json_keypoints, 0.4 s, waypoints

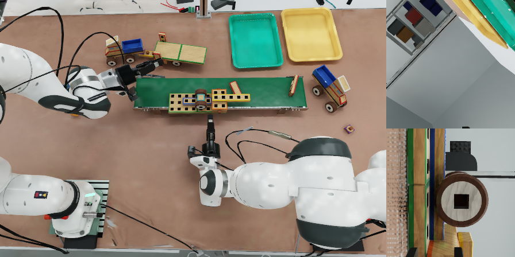R 325 -29 102, 100 0 0, 0 -1 100, 31. L 513 171 250, 42 -91 0, 64 29 -71, 43. Camera -22 4 1024, 31 4 -95, 1 -100 -4
{"right": {"points": [204.9, -29.5, 101.9, 324.9, -29.3, 76.4, 324.9, -29.5, 127.5]}, "left": {"points": [463.1, 280.3, 250.4, 533.4, 180.6, 228.1, 493.0, 162.0, 272.8]}}

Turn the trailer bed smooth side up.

{"right": {"points": [219.8, -23.5, 84.4, 339.8, -23.4, 58.6, 339.9, -23.7, 109.7]}, "left": {"points": [464.1, 280.3, 249.7, 534.3, 180.4, 227.3, 493.8, 161.9, 272.1]}}
